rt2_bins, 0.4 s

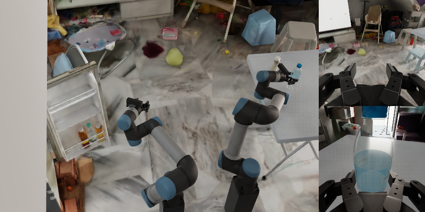R 526 -687 869, 16 -92 -35, -99 -17 1, 57. L 392 369 977, 81 -46 -37, -50 -87 0, 57. Camera -1178 539 2800, 64 -11 -76, -17 -98 0

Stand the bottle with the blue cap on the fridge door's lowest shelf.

0 128 132 143 128 128 128 203 128 128 128 128 128 128 82
